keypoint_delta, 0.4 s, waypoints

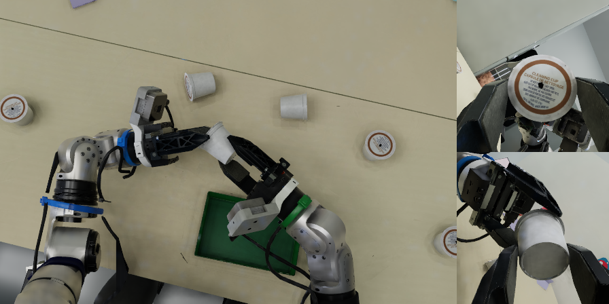R 1 681 170, -74 -1 67, 35 -86 38, 40. L -28 682 192, 92 -38 5, -34 -87 -36, 51. Camera 846, 0 97 24, 100 0 0

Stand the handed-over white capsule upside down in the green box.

R500500500503492503497508497 L501499499494487494504514505
